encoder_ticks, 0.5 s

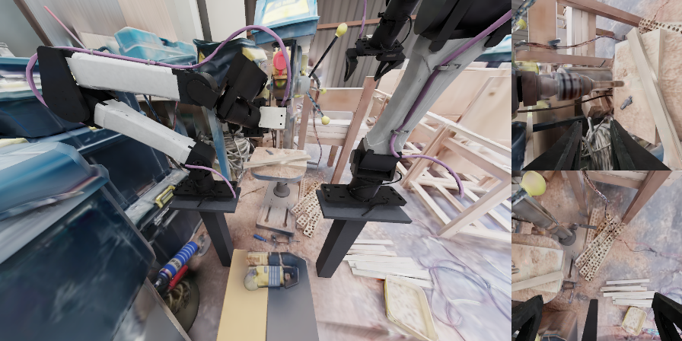R joints -12 75 90 -78 -7 -11, 281 -271 334, 45 3 -89, 1 -100 -2, 90. L joints -81 37 26 -26 -41 50, 144 30 225, 74 -48 -46, -50 7 -87, 23. Camera -324 14 376, 81 12 -58, 11 -99 -6
1909,2906,3068,1161,1969,1922,90,1124,2474,2344,1747,1577,2620,23

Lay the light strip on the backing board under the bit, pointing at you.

1909,2906,3068,1161,1969,1922,90,1322,2529,2318,1794,1821,2544,34
